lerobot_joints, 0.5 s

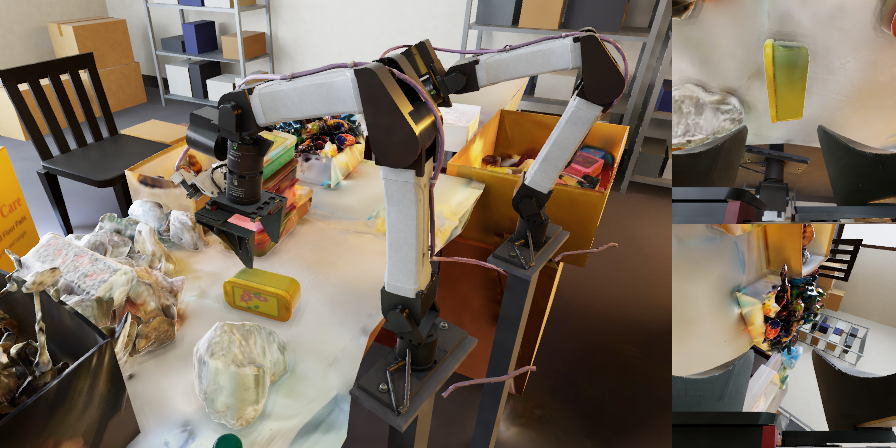R joints 19 73 56 -15 3 -87, 392 -147 230, 82 22 -52, 51 12 85, 71. L joints 12 95 80 -66 -2 -6, 290 296 135, 14 7 -99, 32 -95 -2, 86. Camera -267 728 589, 57 -65 -51, -75 -66 0
{"right_j1.pos": 18.6, "right_j2.pos": 72.6, "right_j3.pos": 55.6, "right_j4.pos": -14.6, "right_j5.pos": 3.1, "right_j6.pos": -87.1, "right_grip.pos": 81, "left_j1.pos": 12.1, "left_j2.pos": 95.1, "left_j3.pos": 80.2, "left_j4.pos": -66.5, "left_j5.pos": -2.3, "left_j6.pos": -6.5, "left_grip.pos": 99}

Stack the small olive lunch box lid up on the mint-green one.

{"right_j1.pos": 0.7, "right_j2.pos": 65.8, "right_j3.pos": 52.7, "right_j4.pos": -16.4, "right_j5.pos": -13.8, "right_j6.pos": -98.6, "right_grip.pos": 82, "left_j1.pos": 10.9, "left_j2.pos": 94.0, "left_j3.pos": 77.2, "left_j4.pos": -64.3, "left_j5.pos": -2.6, "left_j6.pos": -7.7, "left_grip.pos": 100}
